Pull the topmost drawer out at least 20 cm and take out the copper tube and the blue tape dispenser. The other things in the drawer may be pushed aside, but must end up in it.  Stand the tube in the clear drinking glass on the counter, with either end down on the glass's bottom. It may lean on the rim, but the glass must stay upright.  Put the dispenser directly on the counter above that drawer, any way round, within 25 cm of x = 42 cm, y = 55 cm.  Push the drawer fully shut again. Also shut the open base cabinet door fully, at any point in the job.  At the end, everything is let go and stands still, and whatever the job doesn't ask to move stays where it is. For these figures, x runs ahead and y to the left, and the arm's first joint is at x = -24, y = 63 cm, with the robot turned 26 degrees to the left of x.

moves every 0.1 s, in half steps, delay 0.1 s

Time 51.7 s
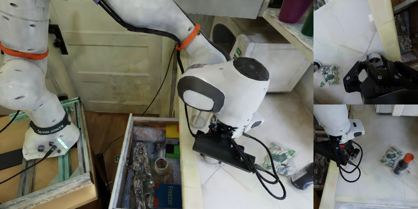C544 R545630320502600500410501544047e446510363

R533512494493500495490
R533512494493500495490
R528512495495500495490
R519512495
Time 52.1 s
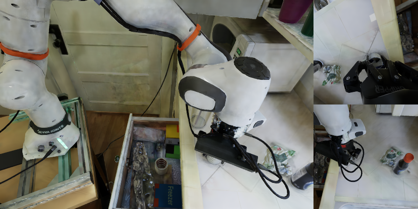C544 R548630320504600498410504544046e447511363

R510508496
R502506498
R500506498
R498506498
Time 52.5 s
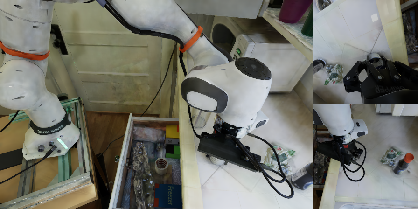C544 R550631319505600498410505544045e448512363

R498506498
R498506498
R498506498
R498506498498500502522
R498506498498500502522
R498506498498500502522
R498502500500500500515
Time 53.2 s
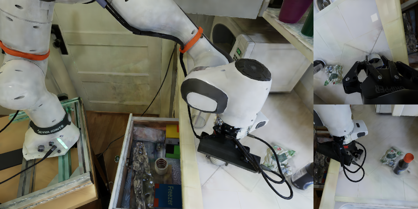C544 R549632319504600498410505544061e449512363

R502494502500500500507
R503488504
R502486502
R498490502
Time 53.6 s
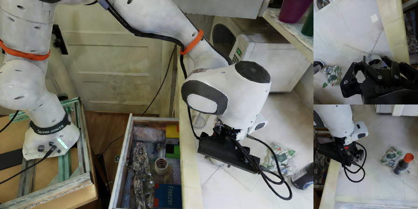C544 R550632319504600497410505544067e449513364

R494492503
R492494503
R492496503
R492496503
R492480503
R492464503
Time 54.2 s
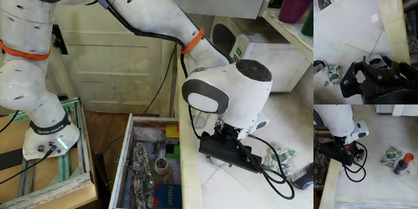C544 R550632319505600497410506544067e449513363

R489436504
R484414503498502502500
R458422516496510503500
R435436532494520503500
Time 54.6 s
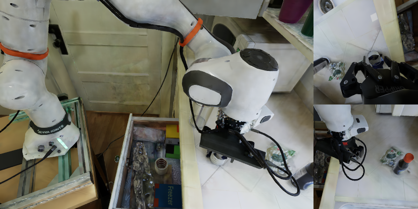C544 R550624320505600498411505545067e445509362

R392470558495532505500
R358498580495540507500
R332514595495546507500
R325518600494550503500
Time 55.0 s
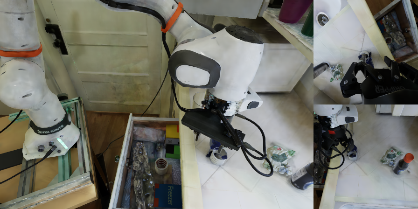C544 R534618327499600494422503563067e431501360

R321516605496552501500
R322514607500552498500
R326514608501552496500
R328514609501552496500
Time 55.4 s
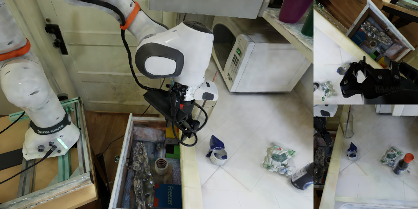C544 R509621341492599490443504582067e412495352

R332522609499552496500
R334530604496550499500
R343548599494548501500
R351564597492544503500
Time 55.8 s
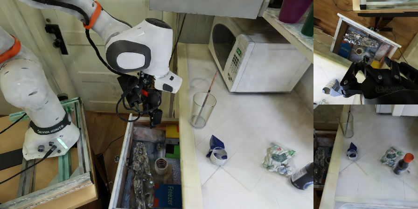C544 R485626358488599491466505594067e397494345

R366584595492540503500
R381600596492536501500
R395614598494534503500
R402624601497532505500
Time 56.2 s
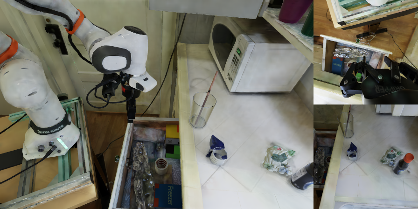C544 R465638372485598489485509598067e396494348

R431636579497526505500
R455646557495520505500
R482642527494512503500
R499636508494506503500
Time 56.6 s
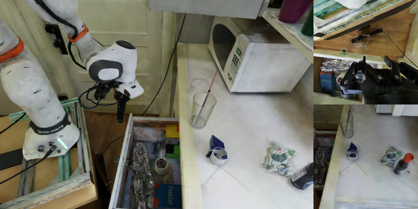C544 R455656383482598492497508600067e410495360

R510608498494500501500
R517584495494498501500
R520554497
R518532499
